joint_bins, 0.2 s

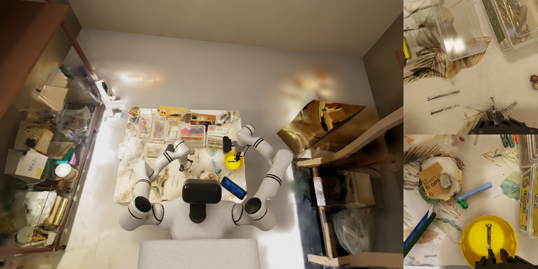R joints 61 76 -133 -69 -97 -84 128, 378 -230 102, 0 0 -100, 100 0 0, 17. L joints -57 -114 110 70 137 99 -298, 326 86 35, 0 0 -100, 92 -40 0, 13. Camera -122 6 1365, 46 -2 -89, 0 -100 2

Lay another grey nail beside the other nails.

128 128 128 128 128 128 128 71 126 126 125 123 131 127 117 52
